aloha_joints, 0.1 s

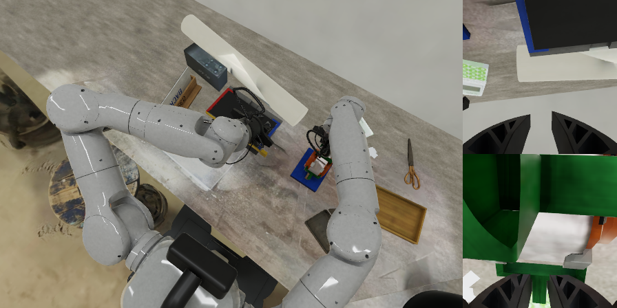R joints 11 -81 -28 -43 -5 -56 67, 610 -124 101, 17 -13 -98, 2 99 -13, 10. L joints -36 -41 20 -125 30 -16 -66, 476 101 250, 73 -9 -67, 16 99 5, 27. Camera 119 -26 954, 28 20 -94, 57 -82 0
[-0.629, -0.716, 0.347, -2.187, 0.528, -0.271, -1.144, 0.30, 0.187, -1.410, -0.486, -0.754, -0.095, -0.972, 1.161, 0.12]

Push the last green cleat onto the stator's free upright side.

[-0.629, -0.716, 0.347, -2.187, 0.528, -0.271, -1.144, 0.29, 0.198, -1.387, -0.483, -0.802, -0.100, -0.956, 1.155, 0.00]
